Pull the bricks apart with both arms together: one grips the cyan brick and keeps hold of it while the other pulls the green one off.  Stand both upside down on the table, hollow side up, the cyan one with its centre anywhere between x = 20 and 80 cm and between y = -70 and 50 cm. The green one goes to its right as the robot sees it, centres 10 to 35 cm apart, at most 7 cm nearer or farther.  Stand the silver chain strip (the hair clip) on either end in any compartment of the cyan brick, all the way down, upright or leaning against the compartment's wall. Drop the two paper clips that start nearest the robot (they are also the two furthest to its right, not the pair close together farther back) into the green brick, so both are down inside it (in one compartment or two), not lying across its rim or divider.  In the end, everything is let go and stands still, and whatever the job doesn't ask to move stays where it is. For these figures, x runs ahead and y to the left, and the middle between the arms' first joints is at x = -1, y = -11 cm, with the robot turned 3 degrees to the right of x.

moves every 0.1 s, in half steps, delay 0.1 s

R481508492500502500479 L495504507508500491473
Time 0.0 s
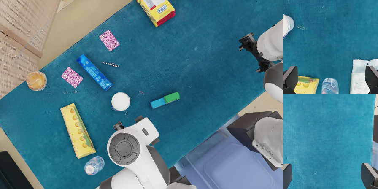C584 R590733308500600500559500420085e658648212 L487735238500600498558498419085e554647142

R463518484501504498479 L492510511519500484473
R439530472501506498482 L489514516524500480476
R420542464502508497492 L487518518525500478485
R415550461501510496500 L491520516522502479494
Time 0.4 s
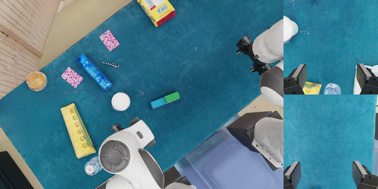C584 R585734306500600501559500419064e657647213 L485735239506600505559501419060e553647142

R414554459501510496500 L496522519522502479500
R415554461499512497500 L498524520522502479500
R414554462499512497500 L498524520524502480500
R414552462499512497500 L496524519524502480500
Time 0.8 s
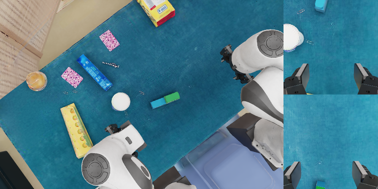C584 R573740301503600503555501417064e653645217 L483736241516598515560503420057e550646142

R411550463498512496500 L497522518524502480500
R409546463498512496500 L497522518523502482500
R406546464498512496500 L496522519523502482500
R406546464498512496500 L496522519523502482500
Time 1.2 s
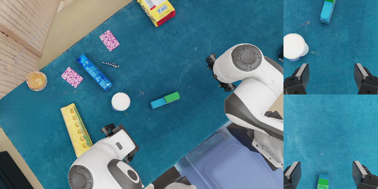C584 R562746295505600504552501414064e647642222 L482738242525593526560506420057e546645143

R406548464498512496500 L496522519523502482500
R404548463498512496500 L494520520523502482500
R404550463498512496500 L494520520523502482500
R405550465499510497500 L492518521523502482500
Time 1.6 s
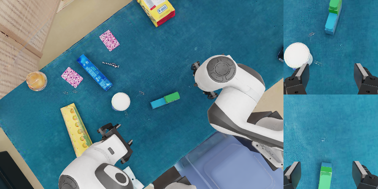C584 R549752289506600504547501412064e638641229 L481740244534587535560509421057e541644143

R406550467501510496500 L490516522523502482500
R408550468501510496500 L487516522521500483500
R408550468501510496500 L485514521521500483500
R406550467501510496500 L485514521520502482500
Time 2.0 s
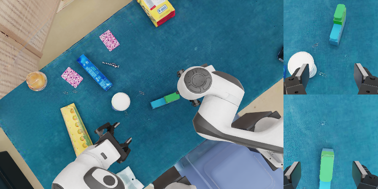C584 R537757284507600505544501410064e629640237 L480741246541579545562512422057e536644145

R405552465499510494500 L487514522520502482500
R403552464499510494500 L488512521521504480500
R414560469498510496500 L488512521521504480500
R430566478498510496500 L487510518521504480500
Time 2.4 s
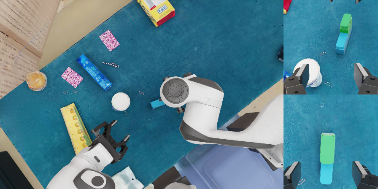C584 R525763278510599506540501408064e619642246 L478743248547570553563515424057e531643148

R445566484499508497500 L487510518518504481500
R461554490499506497500 L490508515513504485500
R471548492 L491508513511504488500
R481540496 L493506514512502489500
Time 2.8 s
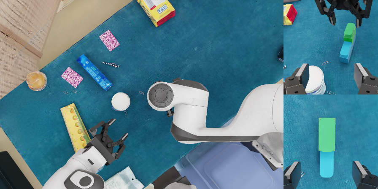C584 R519771276511599505537500407064e611645254 L477744250553561559564516425057e526642154

R487536498 L494506513511502491500
R490532500 L495506511511502491500
R490532500 L496506509508502491500
R490530500 L496504509508504491500
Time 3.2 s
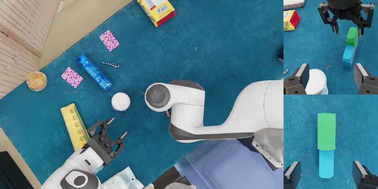C584 R518775276512599504537500407064e608646256 L476745251555556562565517426057e524641158

R493530500 L496504509508504491500
R493528500 L496504509507502493500
R493524500 L496504509506502495500
R493518500 L497502508
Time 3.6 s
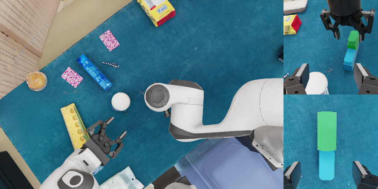C584 R517777276512599504537500407064e607647258 L475745251557552563565517426057e522641161

R493514500 L500500507
R493512500 L501500506
R493510500 L501500506
R493510500
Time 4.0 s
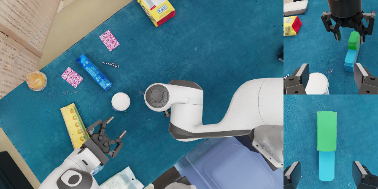C584 R517778276512599504537500407064e606648258 L475745252558551563565518426057e521641163

R494510498
R496508499
R497506501
hold
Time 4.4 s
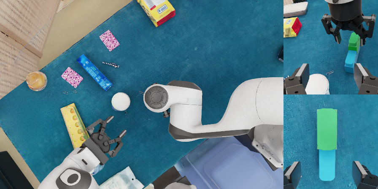C584 R517779275512599505536500407064e605648259 L475746252559550563565518426057e521641164

hold
hold
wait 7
R500522500
R498548499
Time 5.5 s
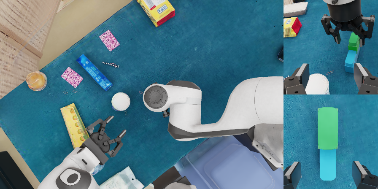C584 R516780276512599505536500407064e604649259 L475746252559550563565518426057e520641164

R498572499
R504590498
R506592499
R508584498
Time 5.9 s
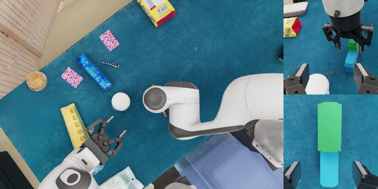C584 R516788276511599506537501407064e601651262 L475746252559550563565518426057e520641164

R507566500
R506548499
R503528499
R500514500
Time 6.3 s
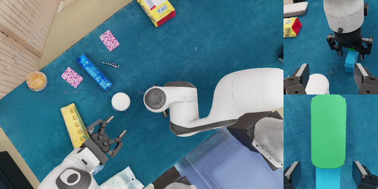C584 R517798276512599505537500407064e596656266 L475746252559550563565518426057e520641164

R500504500
hold
R499502502500502500460
R499502502500502500460
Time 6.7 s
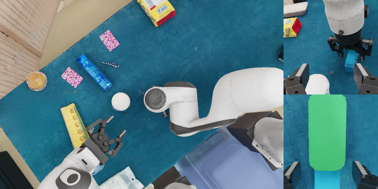C584 R517799276512599505537500407063e595656267 L475746252559550563565518426057e520641164

R499502502500502500460
R499502502500502500460
R500502500500502500460 L519500511502500497500
R500502500500500500468 L536502525507500493500
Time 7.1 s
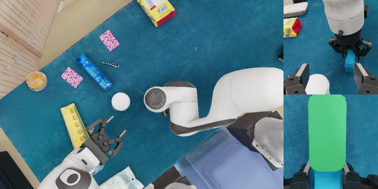C584 R517799276512599505536500407031e595656267 L475745252559550563565518426057e520641164

R505482506499498502471 L561502542512500489500
R512460511499496504471 L577504554514502488500
R517444517498494506471 L582506554514502488500
R533426530498490510490 L582508557515502489500
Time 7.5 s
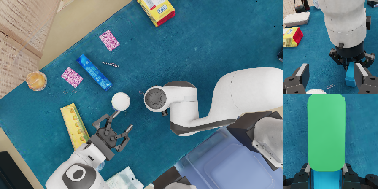C584 R517798277511599505536501407029e596655266 L483745258561543567566518427057e520641165

R551416538495486514490 L580508556516500487500
R566414541497482515490 L579512555516500487500
R577416546497480515490 L579514555515500489500
R583418545499478516490 L577516554514502488500
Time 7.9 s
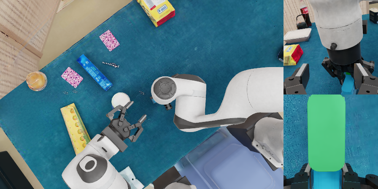C584 R519788283504600503541501409029e604650263 L495744267564531570568520429057e520641167

R585420547499478516490 L578518556514502488500
R570440532501484513490 L555518540510502492500
R570442532501484513490 L555522540509502494500
R569442531500482514490 L557520544510502492500
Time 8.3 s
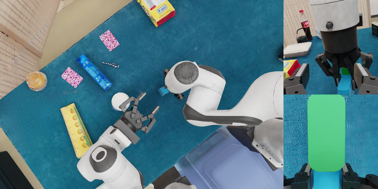C584 R527779290496600501548503412029e615644256 L506744274566521572569520431057e520641173

R573436539500480517490 L568518552512502489500
R563448532504484512490 L555520540508502491500
R567446537504484512490 L559524541508502491500
R568444535503482514490 L560522544511502491500
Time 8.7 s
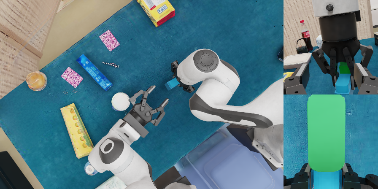C584 R533771296488599499554505416029e622641248 L514744281567513573570521432057e521641179

R575438540499478516490 L569520551514500490500
R564450527499484512490 L556522539509502494500
R565450526499482512490 L559526541509502494500
R564450523498480513490 L561522545511502491500
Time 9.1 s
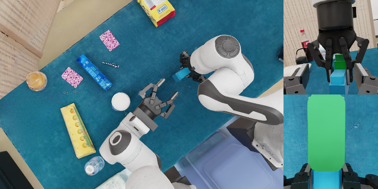C584 R540764304481598498559510420029e628640242 L523744287567504574572521433057e522642187

R570446529496476517490 L570520554514502488500
R558456518495482514490 L555524543510502492500
R558454518494482515490 L556528546509502494500
R556456517494480515490 L553524549510502492500
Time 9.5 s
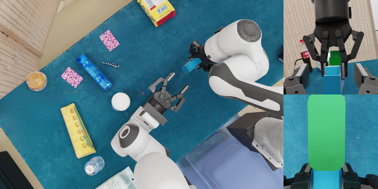C584 R548757312475597496564514425029e633640239 L532744293567495574573521435057e524644195

R555456519496478517490 L557520552511502491500
R549458517496480517490 L555522548510504492500
R541460511496482517490 L546524539508504496500
R531464507495484514490 L533524533505502496500
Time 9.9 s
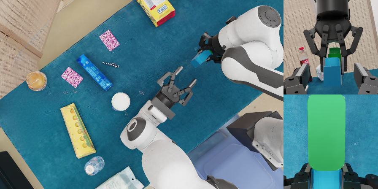C584 R555753317469595493569517430029e637640237 L540744298567487574574521436057e526647202

R524466504496486512490 L525522527
R518470503495488511490 L521520522504502498500
R514472500496488509490 L519518518
R513474499496490509490 L517518517
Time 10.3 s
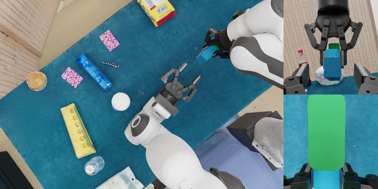C584 R559750320466593490572519433029e639640237 L543745301566485573575521437057e528648206

R513476499496490509490 L517518517
R514476497496490509490 L517518517503502499500
R514476497496490509490 L519516515
R509478494497492508490 L517518514
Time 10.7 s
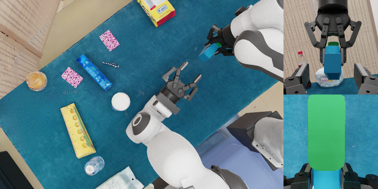C584 R561748322464593489573520435029e640640237 L544745302566484573575521437057e528649208

R506480492497494508490 L514518512
R501484488498494506490 L512518511
R500484486497494505490 L510518510
R502484487497496505490 L510518510
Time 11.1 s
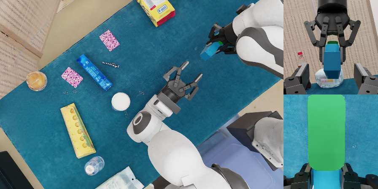C584 R562748323464592489573521435029e640640237 L545745303566483573575521437057e528649209

R502484487497496505490 L511518508
R502486490498496506490 L510516507
R501490491 L505512506
R501496496 L502506504
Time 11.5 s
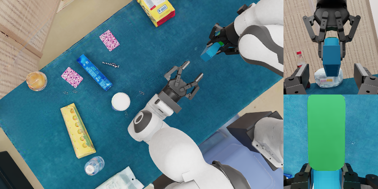C584 R562746322462591487574521436029e640640236 L546747303567483572574521436057e529650210

R501502496
R501506496
R501506498 L498496499
R501506498 L499496497
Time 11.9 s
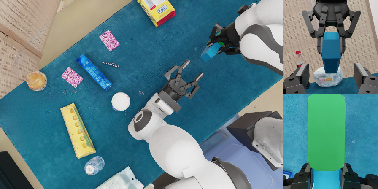C584 R561745321461591486574522437029e641640236 L546748304567483572574521436057e529651212

R503506499 L499496497
R503506499 L499496497
R502504501 L499496497
L499496497
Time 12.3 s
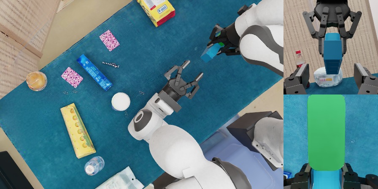C584 R562746321461591486574522437029e641640236 L546748304567483572574521436057e529651212

L499496497
L499496497
L514488507
L528482519
L542480531
L550484540
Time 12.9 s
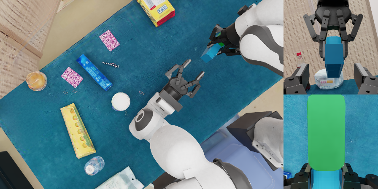C584 R562746321461591486574522437029e641640236 L548746305567482572574522437057e529651211

L547490545
L540494545494500501500
L529498539493500500500
L522500535493500500500
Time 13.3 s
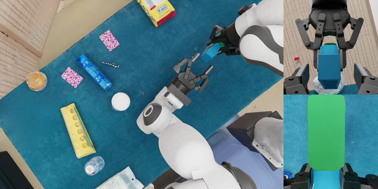C584 R562746321461591486574522437029e641640236 L555743310567481572574523437057e532650211

L513504524492500502500
L507506517492500502500
L502506511493500500500
L500506510493500500500
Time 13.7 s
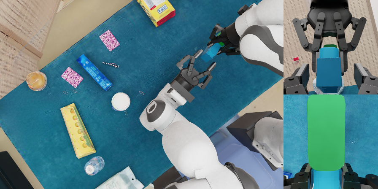C584 R562746321461591487574522437029e641640236 L557742313567481572574522437057e533650211

L500506510494500501460
L502506511494500501460
L502504508494500501460
L503502507496500499460
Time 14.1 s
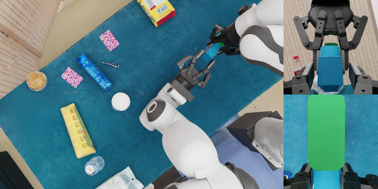C584 R562746321461591487574522437029e641640236 L557743313567482572574522437040e533650211

L502502504497500501464
L503502502498500499471
R498500499500500500529 L503500502498500499471
R498498499500500500529 L502500501498500499471
